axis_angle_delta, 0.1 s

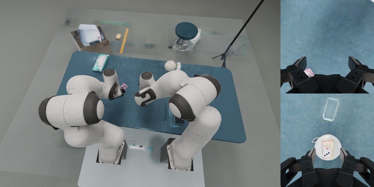R 347 31 63, -1 0 -100, 18 -98 0, 50. L 325 253 104, 0 0 -100, -47 88 0, 85. Camera -185 33 1168, 46 3 -89, 8 -100 1

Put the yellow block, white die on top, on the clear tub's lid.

right position: 0.1 -0.1 4.3; rotation: 0.08 -0.98 0.19 0.3; gripper: 5.0
left position: 0.0 0.0 0.0; gripper: 8.5
